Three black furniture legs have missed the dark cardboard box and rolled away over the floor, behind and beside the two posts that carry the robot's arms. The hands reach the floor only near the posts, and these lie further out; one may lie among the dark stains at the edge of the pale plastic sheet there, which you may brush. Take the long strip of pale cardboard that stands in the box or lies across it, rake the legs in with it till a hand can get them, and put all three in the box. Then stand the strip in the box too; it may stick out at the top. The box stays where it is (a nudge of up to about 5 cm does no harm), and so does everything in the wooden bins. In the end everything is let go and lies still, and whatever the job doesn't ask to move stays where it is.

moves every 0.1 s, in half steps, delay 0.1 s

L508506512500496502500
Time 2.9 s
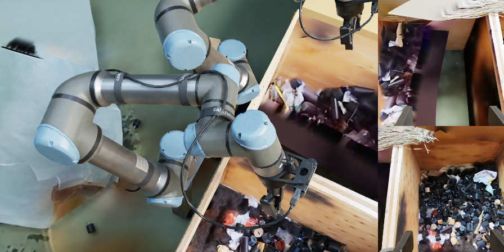C564 R566713301543587476450501413087 L638715430542587476452499412087

L531520546500484508500
L561544601500464516500
L584570661500446524500
L589594717500430530500
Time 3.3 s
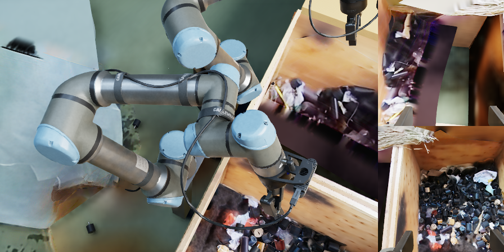C564 R566713301543587476450501413087 L644721441539590481465496406087

L578618765500418534500
L543582683500444524500
L521598704500438526500
L492624748500426532500
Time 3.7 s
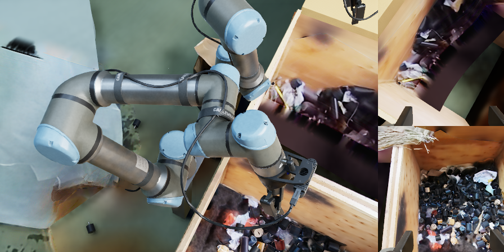C564 R566713301543587476450501413087 L656738480527596495508493401087

L491612722500434528500
L455620721500434528500
L416642741500424530500
L421628713498432528500
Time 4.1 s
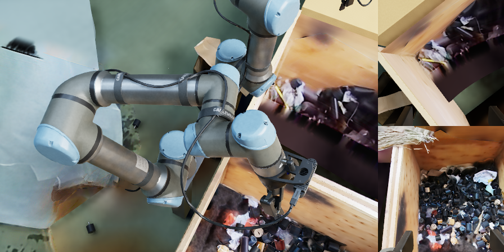C564 R566713301543587476450501413087 L652760520509600503549498413087

L393630690498434528500
L357644690498430530500
L368630668498438526500
L360620632498444524500
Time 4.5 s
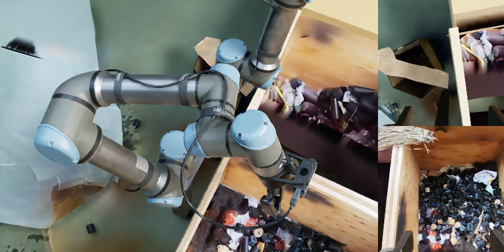C564 R566713301543587476450501413087 L629787559488599501583510444087

L342624618498442526500
L359612602498450524500
L371594572498458520500
L377588556498462518500
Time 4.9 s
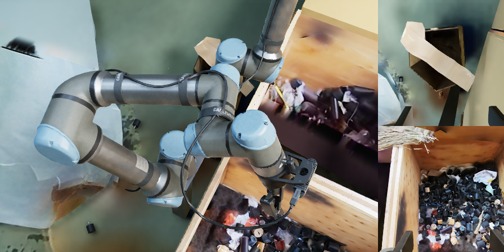C564 R566713301543587476450501413087 L605807578475597493593522472087

L355602560498456520500
L412562531498474514500
L462526513500488506500
L492506504
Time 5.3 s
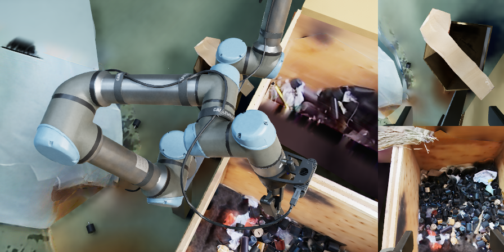C564 R566713301543587476450501413087 L585821586467593486594532492087

hold
hold
hold
L490508506498494498500
L464528521494474496500
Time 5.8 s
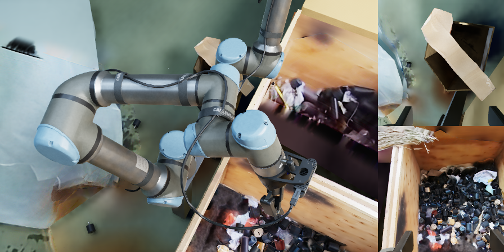C564 R566713301543587476450501413087 L584821586467593486594532493087

L423556541486448492500
L383584556478418488500
L347604562472398484500
L317616557468380484500
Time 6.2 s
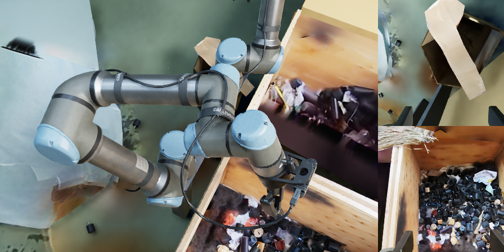C564 R566713301543587476450501413087 L569832594481593467593527524087

L299622545464372483500
L290622527458368485500
L294614511456372483500
L306602497458380483500
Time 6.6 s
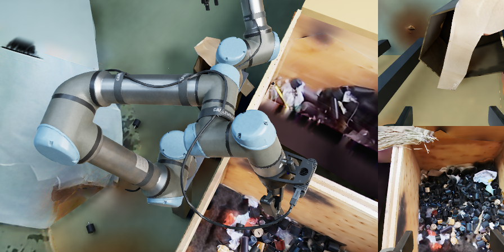C564 R566713301543587476450501413087 L533853601526582449552533579087

L332586488462398483500
L368566482470422486500
L418542487480452490500
L464520493490478496500
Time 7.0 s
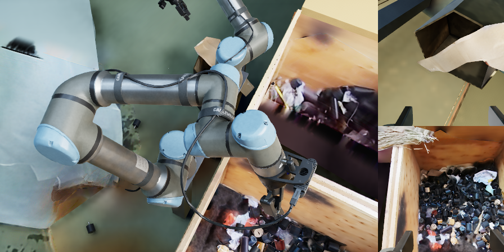C564 R566713301543587476450501413087 L505867599562567460504549587087

L492506498496494500500
hold
hold
hold
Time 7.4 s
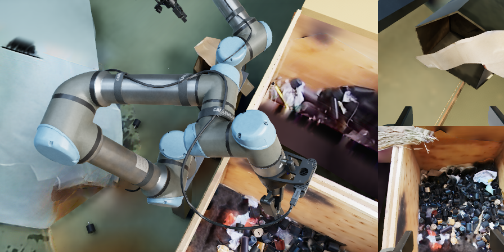C564 R566713301543587476450501413087 L502869598565565461499552586087

hold
L500508504498496498500
L500536512492482496500
L500578520480462490500
L502620524466442484500
L504648526454428477500
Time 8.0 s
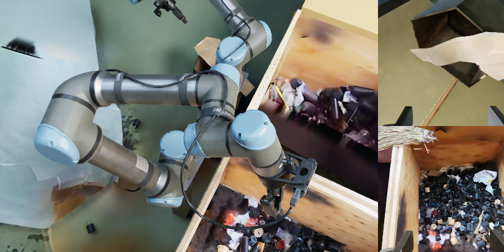C564 R566713301543587476450501413087 L502877601573560467489558581087

L508668522446418471500
L510680516438416467500
L512684510437416463500
L512676504435422461500
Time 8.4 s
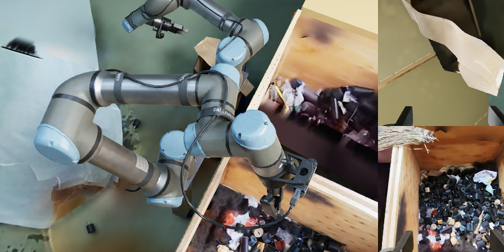C564 R566713301543587476450501413087 L503907606592538493469584544087

L514660496439428461500
L514634490447440463500
L514604488458454469500
L510566490474472480500
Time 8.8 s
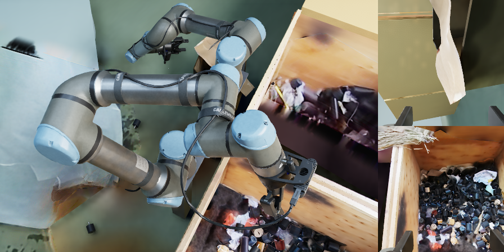C564 R566713301543587476450501413087 L505934605595519524481598499087

L506530494488488490500
L504510496
L504502498
L504504498
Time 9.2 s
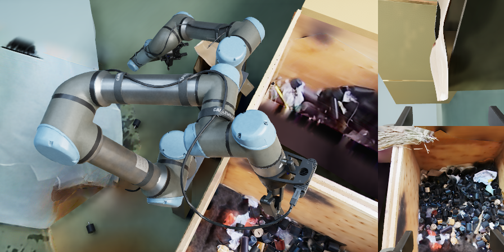C564 R566713301543587476450501413087 L505940605594515531488599489087

L504502498
hold
L502502498
hold
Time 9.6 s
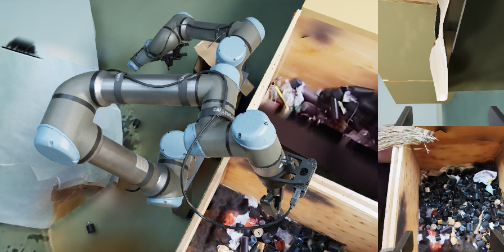C564 R566713301543587476450501413087 L506940604594514531488599489087

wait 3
L508500500
L514502502
L524502506500500500472
L524498514502500502472
L530498512502500500474
L522496510500500500489
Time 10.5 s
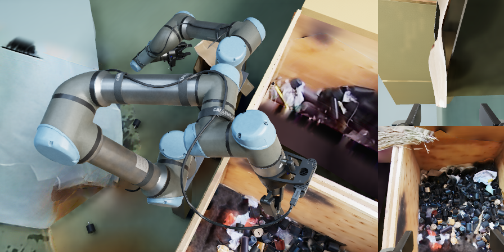C564 R566713301543587476450501413087 L511941605594514531489599489064

L522498510
L526498508
L528498512
L528496512
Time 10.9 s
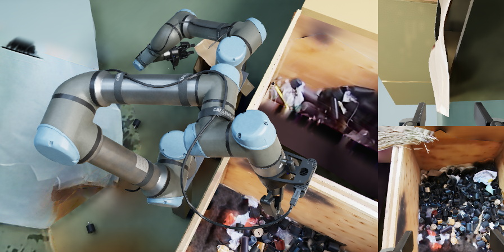C564 R566713301543587476450501413087 L515941606594514531489599489059

L522498510
L522496510
L524496510
L530496510
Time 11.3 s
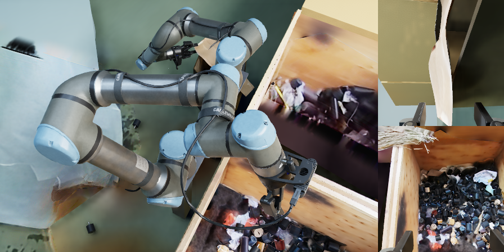C564 R566713301543587476450501413087 L520941608594514531489599489059

L522496508
L518496508
L514496508
L510498506502502502485
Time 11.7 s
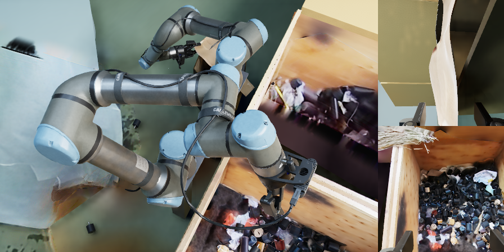C564 R566713301543587476450501413087 L525941609594514531489599489060

L504498504502502502485
L502498502500502500486
hold
hold
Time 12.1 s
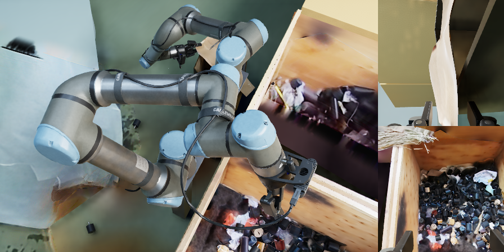C564 R566713301543587476450501413087 L525941609594514531488599490045

hold
hold
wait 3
L500500500500500500460
L500500500500500500460
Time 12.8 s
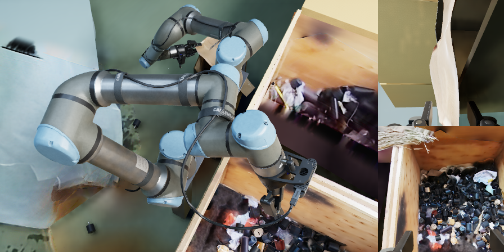C564 R566713301543587476450501413087 L525941609594514530488599490044

L500500500500500500460
L500500498500500500471
L500500498500500500486
L500500498500500500489
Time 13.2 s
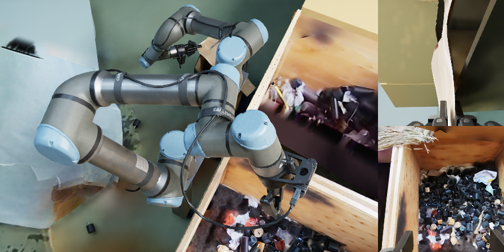C564 R566713301543587476450501413087 L525941610594514531488599490010

L500500498500500500489
L500500498500500500489
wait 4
L500492500
L498482500502500496490
L498472500502500494490
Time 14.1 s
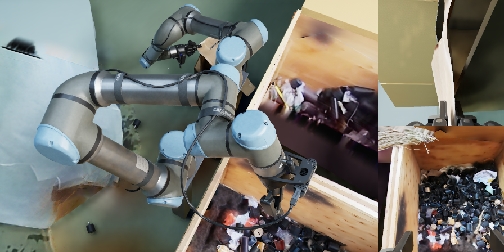C564 R566713301543587476450501413087 L526940609594514531489599490010

L496468502504500492490
L494466504502500494490
L490468508504500496490
L490468506502498496490
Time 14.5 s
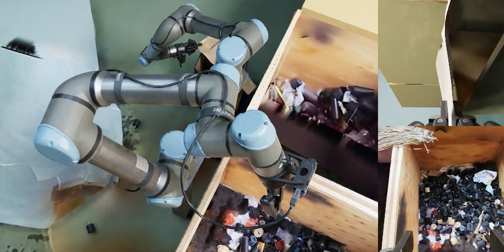C564 R566713301543587476450501413087 L526935609595509530493599491009

L492468504504498494490
L492464506504498494490
L492468506504498494490
L492472506
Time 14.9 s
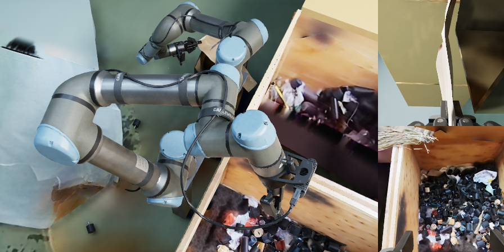C564 R566713301543587476450501413087 L525930610595505531497600492009

L492474506502498496490
L492482506
L494490504
L494498502
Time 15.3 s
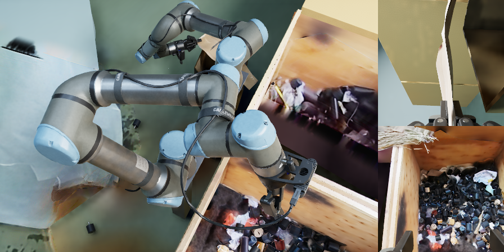C564 R566713301543587476450501413087 L525926610595502532500600493009

L494498502
L494498504
L494498504
L496498504
L496498502
hold
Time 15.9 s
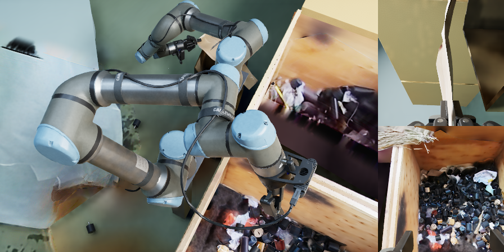C564 R566713301543587476450501413087 L524926610595503532500600493009

hold
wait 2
L480482498502504502490
L426436489508512504490
L356376472516524510490
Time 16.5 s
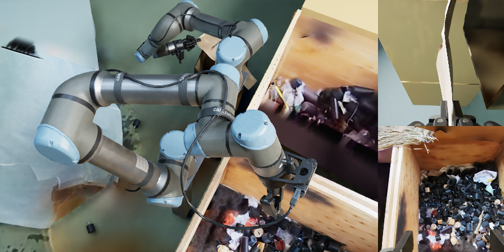C564 R566713301543587476450501413087 L522924610595503530499600494009

L305326449522532514490
L293308429522534516490
L317322419518530514490
L375376436512520508490
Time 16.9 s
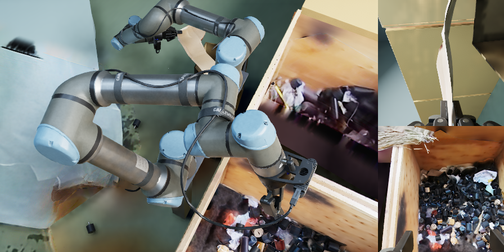C564 R566713301543587476450501413087 L490894600599508513491599507009

L440440467506510504490
L484486492
hold
hold
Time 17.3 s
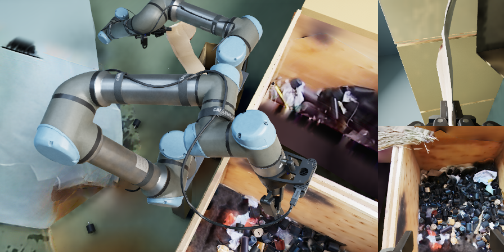C564 R566713301543587476450501413087 L478883594599511507489599512009

hold
L492490486498502498490
L473460448498508496490
L448418395498516490490
L426378347500522486490
L417354315502526482490
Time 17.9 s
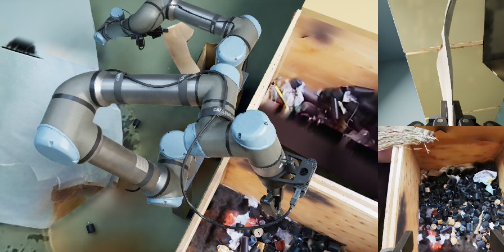C564 R566713301543587476450501413087 L472874582600507500493599512009

L415344303504528480490
L423352313506526478490
L438376345506520480490
L461418397504512486490
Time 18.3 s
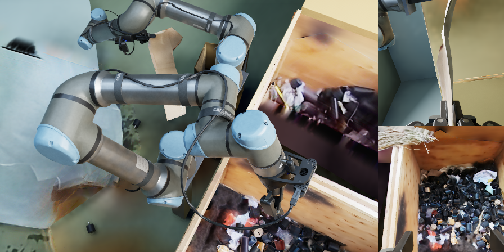C564 R566713301543587476450501413087 L457847549599495484508599514009

L485462454502506494490
L496490488
hold
hold
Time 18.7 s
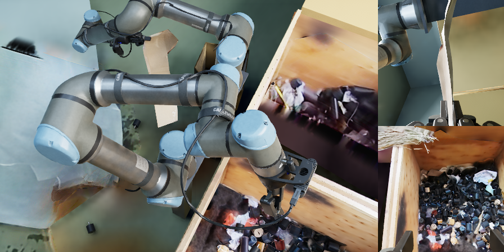C564 R566713301543587476450501413087 L454839539597491480512598515009

hold
R498506496500502502500
R490522480504510508500
R477548458508520518500
R461576435514532530500
R441596421517542538500
R417614409523552546500
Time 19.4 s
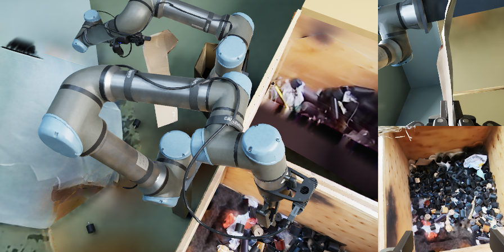C564 R561722293529593476439498421087 L454839539597491480512598515009

R387626404527558550500
R359634408533566554500
R329638422539572557500
R307638439547578559500
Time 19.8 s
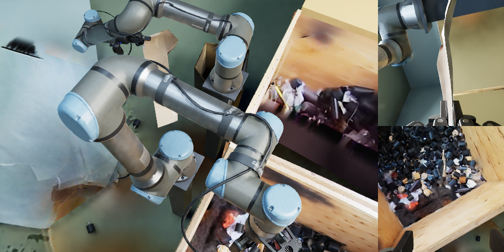C564 R539745276490599490416486447087 L454839539597491480512598515009

R288632465553580559500
R278620495557582557500
R278606525561582555500
R283592553565580549500
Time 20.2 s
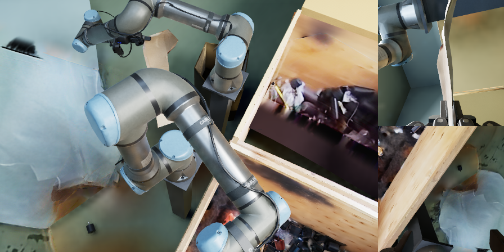C564 R501769271461585536408464485087 L454839539597491480512598515009

R299578575569576545500
R319562591569572537500
R343548600570568533500
R364536604566562525500
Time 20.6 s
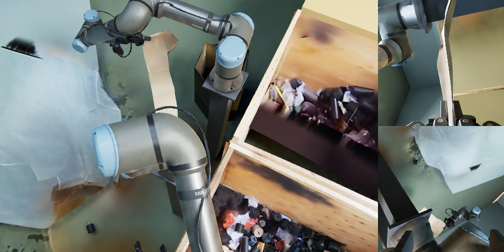C564 R465782285471548583419441506087 L454839539597491480512598515009

R389526602564556519500
R409518593556548513500
R429514581550540509500
R445510565540532507500
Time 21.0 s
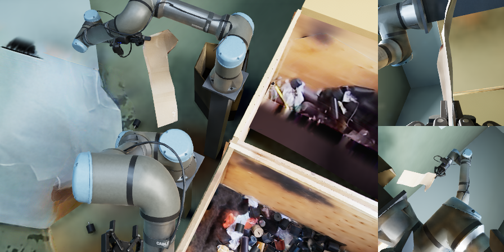C564 R445787303499510599430429507087 L454839539597491480512598515009

R463506549532524502500
R478502528518514502500
R492502512508506500500
hold
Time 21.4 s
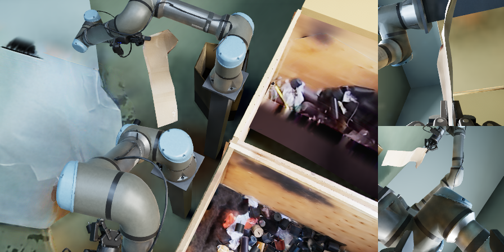C564 R439788311513493599432427504087 L454839539597491480512598515009

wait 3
R496508504
R490532518502502506500
R479566540504502512500
R473600568506504520500
